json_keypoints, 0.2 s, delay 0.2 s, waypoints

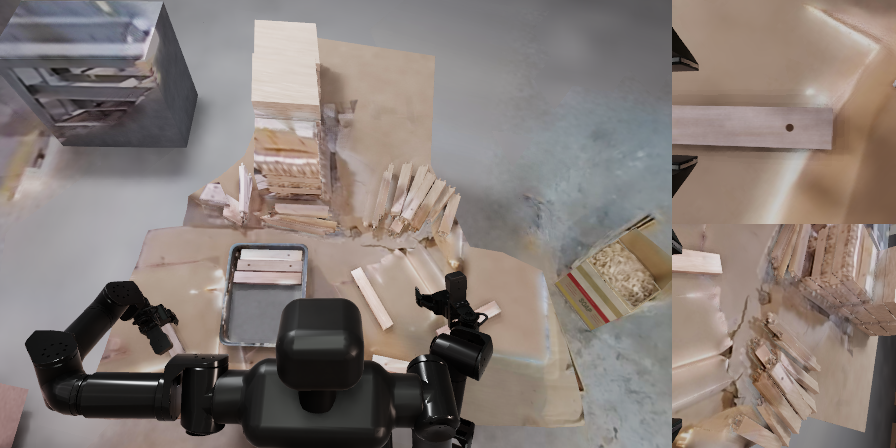R 361 -320 260, 79 25 -56, 30 -96 -1, 107. L 247 523 86, 0 -1 -100, -61 80 0, 64. Camera -89 -27 1428, 48 0 -88, 2 -100 1
{"right": {"points": [265.8, -350.0, 327.1, 341.9, -259.0, 260.7, 379.5, -380.7, 259.4]}, "left": {"points": [247.8, 523.4, 206.0, 222.2, 556.0, 85.9, 272.8, 489.5, 86.1]}}

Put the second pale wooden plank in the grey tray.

{"left": {"points": [240.2, 529.9, 204.9, 215.1, 563.8, 84.8, 264.8, 495.2, 85.0]}}
